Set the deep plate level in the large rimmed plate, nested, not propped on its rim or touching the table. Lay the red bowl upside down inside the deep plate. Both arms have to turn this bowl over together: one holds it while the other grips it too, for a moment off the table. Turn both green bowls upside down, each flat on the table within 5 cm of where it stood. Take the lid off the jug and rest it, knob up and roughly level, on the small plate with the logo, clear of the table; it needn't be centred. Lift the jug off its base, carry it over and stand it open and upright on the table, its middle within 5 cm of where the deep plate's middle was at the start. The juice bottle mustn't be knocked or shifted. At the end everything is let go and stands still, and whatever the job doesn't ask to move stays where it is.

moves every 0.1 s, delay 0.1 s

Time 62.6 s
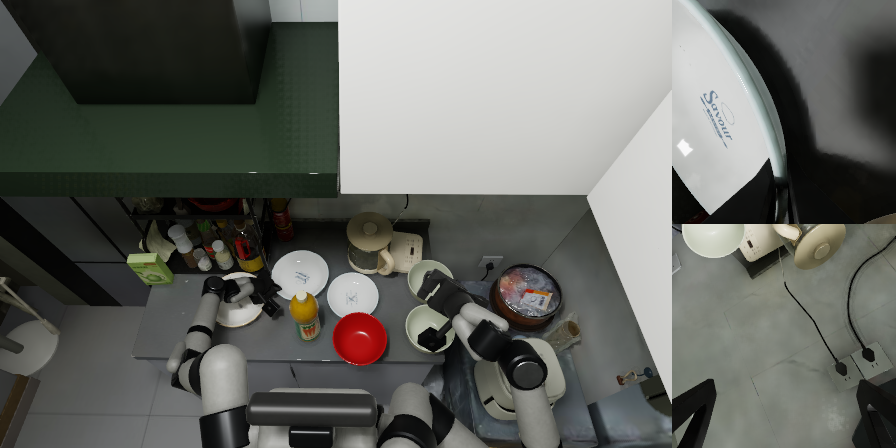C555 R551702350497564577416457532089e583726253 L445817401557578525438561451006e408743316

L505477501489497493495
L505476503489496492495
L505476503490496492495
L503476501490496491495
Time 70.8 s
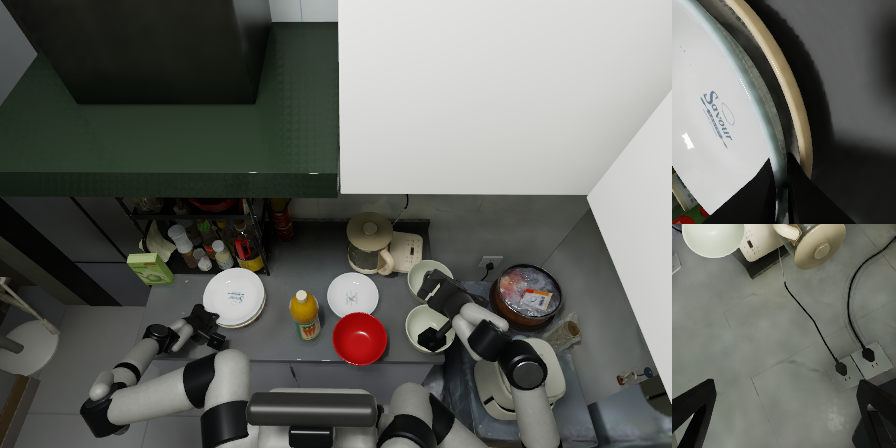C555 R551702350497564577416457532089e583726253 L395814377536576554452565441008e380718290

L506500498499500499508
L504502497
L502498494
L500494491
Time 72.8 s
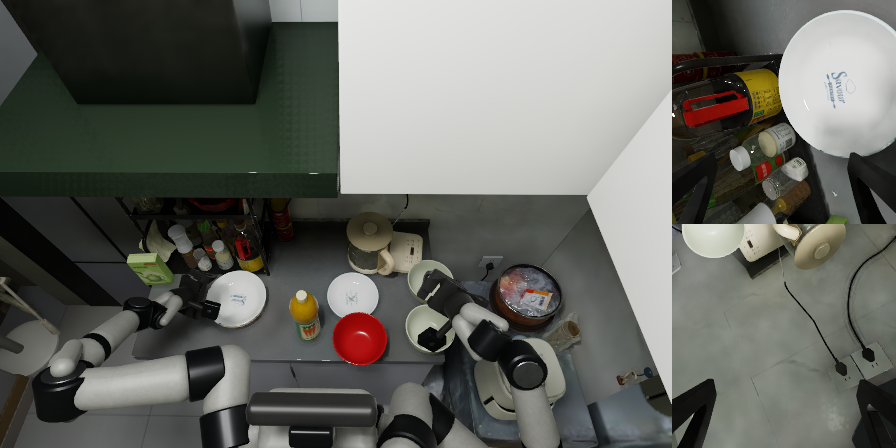C555 R551702350497564577416457532089e583726253 L405766384539574555475566429084e381677290

L521461517495494494500
L522460516495495494500
L523458515496496494500
L526458512497498494500
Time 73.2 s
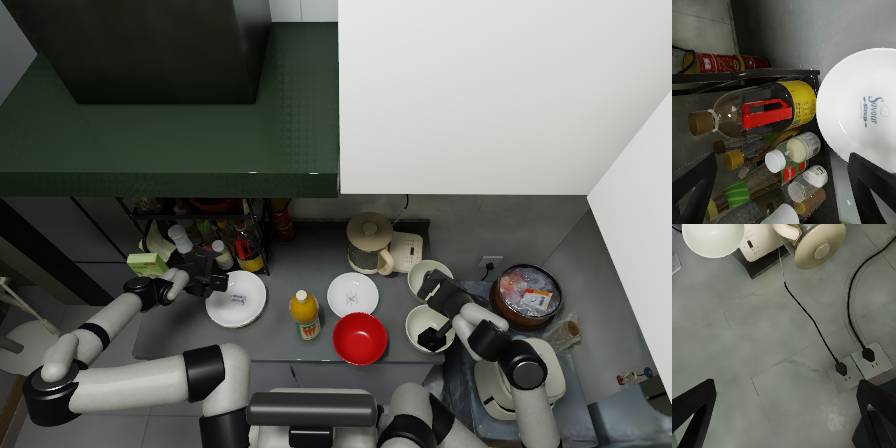C555 R551702350497564577416457532089e583726253 L413747391541573555486564425084e383671288

L528459507498502495500
L530459505498505496500
L532459499499509496500
L534460494501512496500
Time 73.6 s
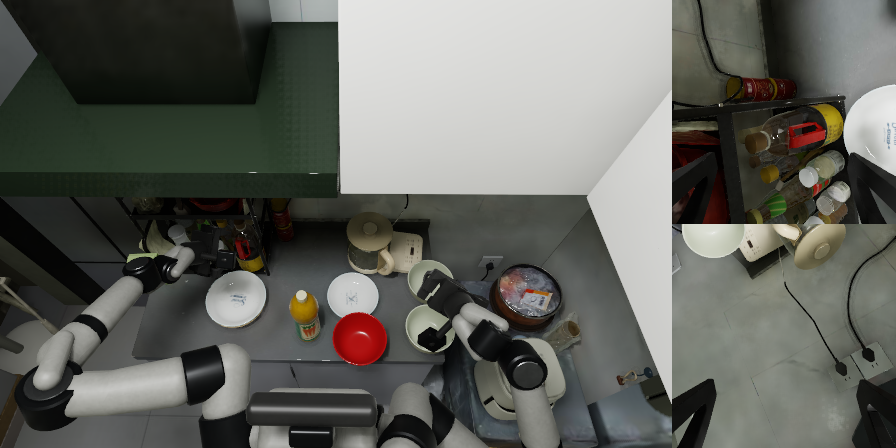C555 R551702350497564577416457532089e583726253 L424729393549570552484566426084e384667286

L534462488502516497500
L535463485503518498500
L534464485503518499500
L533465485503518499500
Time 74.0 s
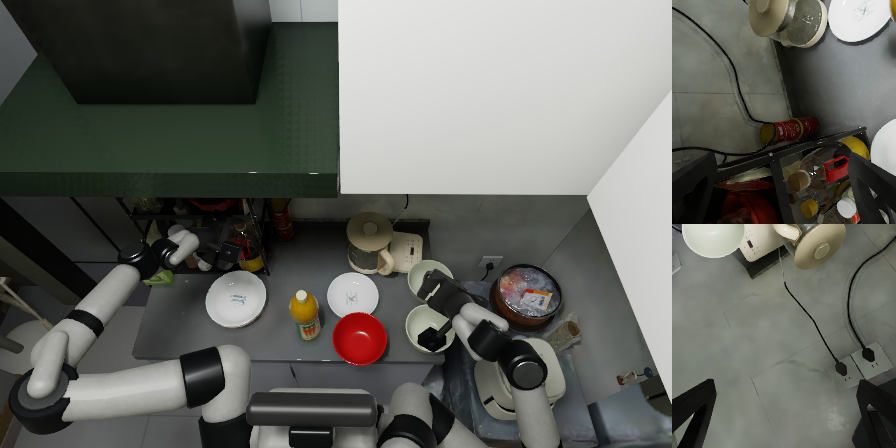C555 R551702350497564577416457532089e583726253 L438712388562566542469571436084e384665285

L520481490501511499500
L506498496499504499500
L500507497
L500507497
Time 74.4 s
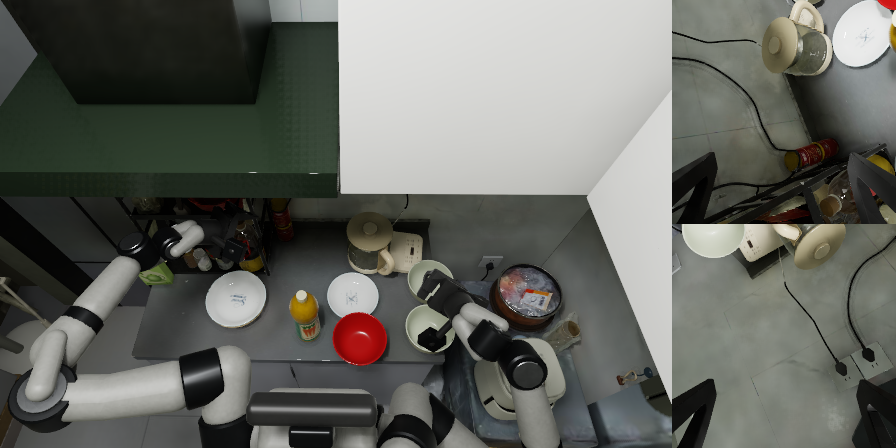C555 R551702350497564577416457532089e583726253 L443707387566564539465572441084e384665285

L499507497
L499507498
L499505498
L499503499
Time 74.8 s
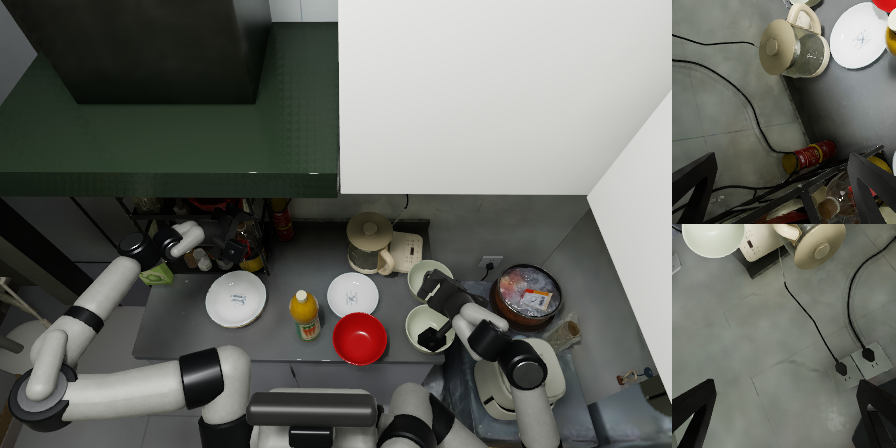C555 R551702350497564577416457532089e583726253 L442708386566565538465572440084e384665285

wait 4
R500501501e500500501
R501502503499500501500e501500502
R502505505498500502500e502500504
R504508508497500503500e502501505
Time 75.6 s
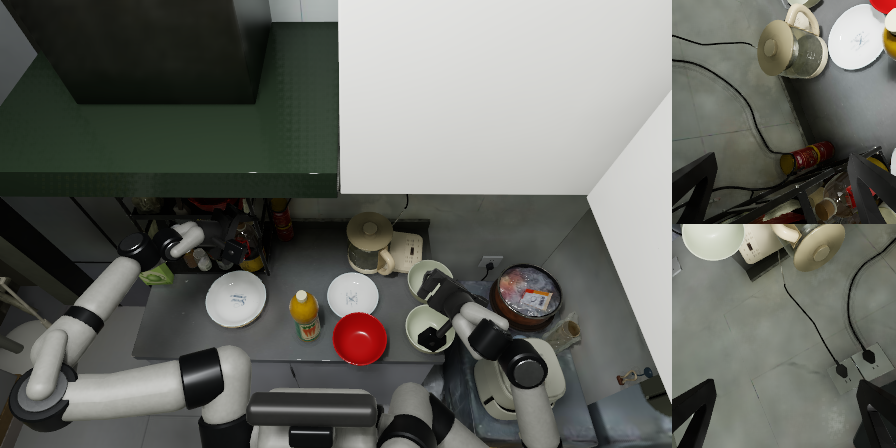C555 R551704351494566575417455533089e583726254 L442708386566565538465571439084e384666285

R506510511496500503500e503501507
R507512513496500504500e504501509
R507514514495500504500e504501510
R506517515494500505500e505501512
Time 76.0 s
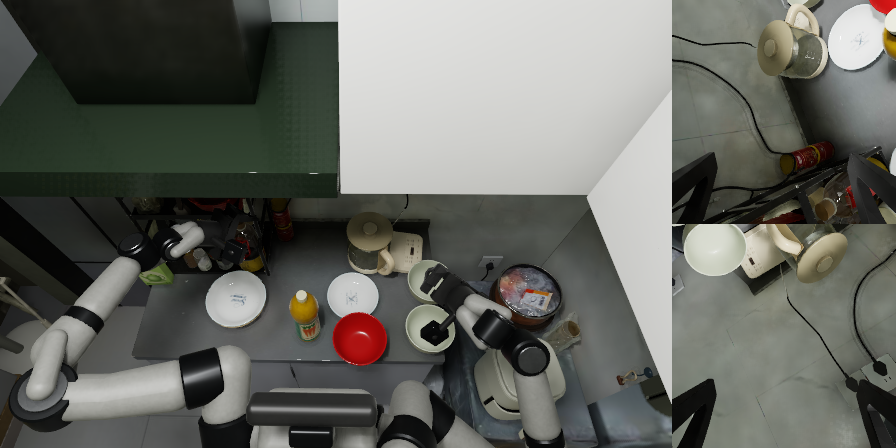C555 R553710355490570571419453535089e584727257 L442708386566565538465571439084e384666285

R505519517493499505500e505501514
R504523518492499505500e506501515
R503525517491499505500e505501515
R501528516491499505500e505501515
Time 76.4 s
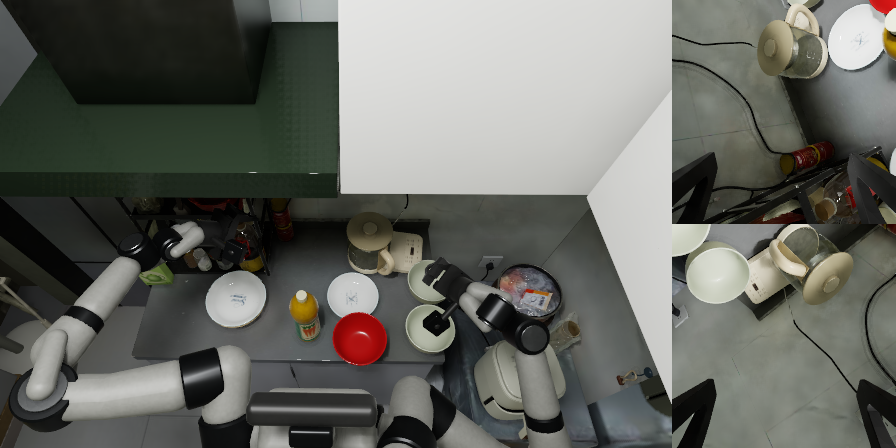C555 R554720362482577561423450540089e586728262 L442708386566565538465571439084e384666285

R499531516490499504500e505500515
R496533515489498504500e505500517
R494534513489497504500e505500517
R493536510489497503500e504499516
